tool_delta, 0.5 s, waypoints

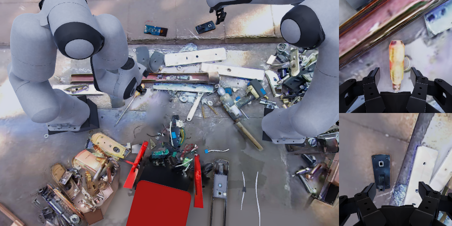R 246 920 770, 1 100 0, 36 -1 -93, 73. L -184 1104 417, -1 100 0, 85 1 -52, 54. Camera 1141, 0 97 25, 100 0 0

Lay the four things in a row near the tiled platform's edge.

R500500500500500500501 L501502513499501500460
